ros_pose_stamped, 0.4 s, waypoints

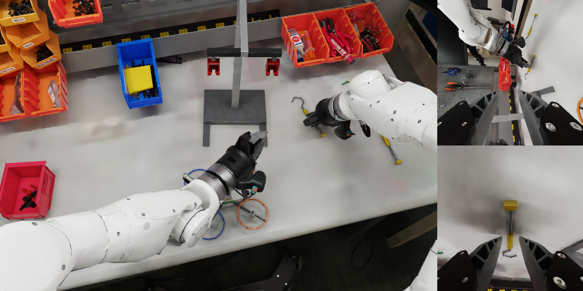R 590 -315 22, 41 11 -91, -26 97 0, 29. L 473 -107 174, 59 -77 -24, -23 13 -96, 27. Camera 85 87 916, 46 -10 -88, -22 -98 0
right_pose: {position: {x: 0.5901, y: -0.3147, z: 0.0218}, orientation: {x: -0.126, y: 0.968, z: 0.027, w: 0.215}}
right_gripper: {position: 0.0295}
left_pose: {position: {x: 0.4734, y: -0.1072, z: 0.1741}, orientation: {x: -0.294, y: 0.732, z: -0.591, w: 0.169}}
left_gripper: {position: 0.0273}

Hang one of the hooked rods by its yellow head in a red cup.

right_pose: {position: {x: 0.5934, y: -0.3149, z: 0.0151}, orientation: {x: -0.127, y: 0.968, z: 0.027, w: 0.215}}
right_gripper: {position: 0.0000}
left_pose: {position: {x: 0.4734, y: -0.1072, z: 0.1742}, orientation: {x: -0.294, y: 0.732, z: -0.591, w: 0.168}}
left_gripper: {position: 0.0281}
